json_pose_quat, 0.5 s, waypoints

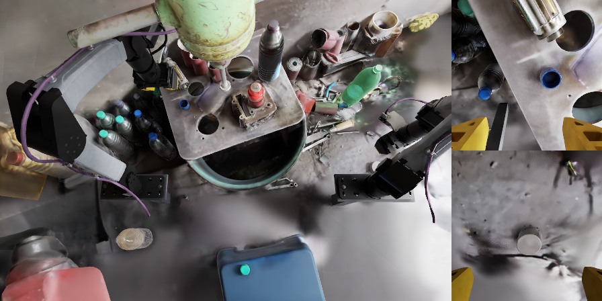R 195 -516 -170, 4 12 -99, 47 -88 -9, 78. L 288 256 123, 9 -4 -99, -2 -100 4, 53. Camera -126 -9 812, 29 10 -95, 2 -100 -9
{"right": {"position": [0.195, -0.516, -0.170], "rotation": [0.056, -0.968, -0.241, -0.032], "gripper": 0.078}, "left": {"position": [0.288, 0.256, 0.123], "rotation": [0.021, 0.999, -0.010, 0.046], "gripper": 0.053}}

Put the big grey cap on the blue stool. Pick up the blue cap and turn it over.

{"right": {"position": [0.143, -0.527, -0.269], "rotation": [0.024, -0.952, -0.305, -0.006]}, "left": {"position": [0.283, 0.222, 0.070], "rotation": [0.003, 1.000, 0.001, 0.004], "gripper": 0.052}}
